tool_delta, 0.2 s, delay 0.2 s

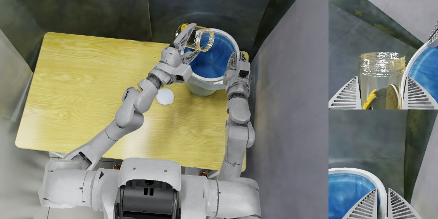R 299 1045 572, 16 37 91, 98 0 -18, 18. L 120 942 589, 62 10 78, 33 86 -38, 91. Camera 1293, 0 95 31, 100 0 0

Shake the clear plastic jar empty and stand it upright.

R500500500500500500495 L517504523500501510489
